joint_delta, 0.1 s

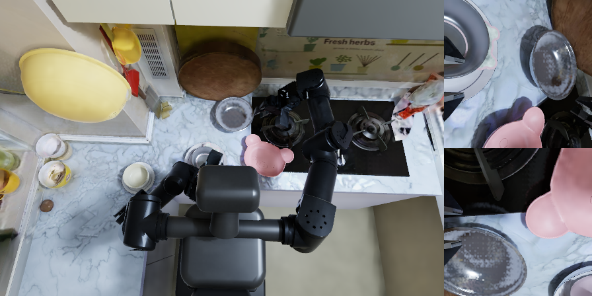R joints -71 -23 59 -28 59 -84 24, 531 -152 86, -1 56 -83, 10 83 55, 31. L joints 3 26 -32 -147 89 71 84, 271 41 109, 64 -24 -73, -41 -91 -6, 33. Camera -22 7 1172, 33 1 -95, 3 -100 0

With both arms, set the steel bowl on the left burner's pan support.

R500500500500500500500501 L448471583563617462513501
